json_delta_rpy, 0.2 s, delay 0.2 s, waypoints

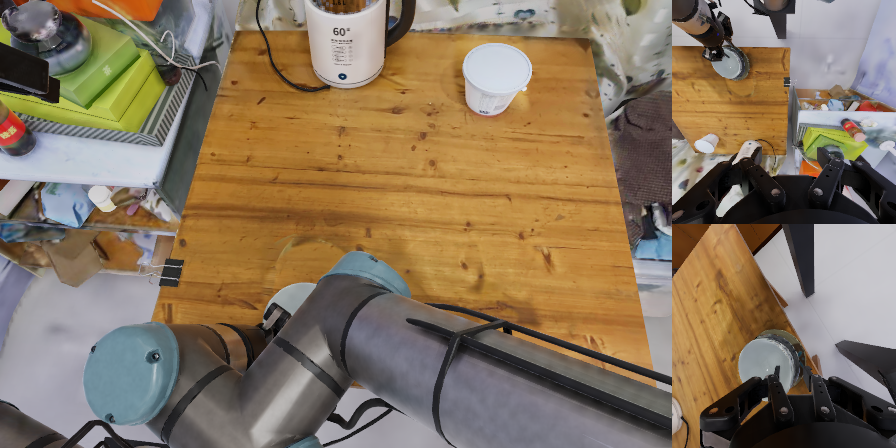R 211 131 99, 27 -16 -95, -82 47 -31, 41. L 370 363 428, 47 -1 -88, -1 100 -1, 87. Camera 83 -6 758, 45 10 -89, 11 -99 -6

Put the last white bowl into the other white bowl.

{"right": {"position": {"x": -14.2, "y": -8.7, "z": 77.4}, "rotation": {"roll": 0.3, "pitch": -0.2, "yaw": 0.0}, "grip": 0.57}}
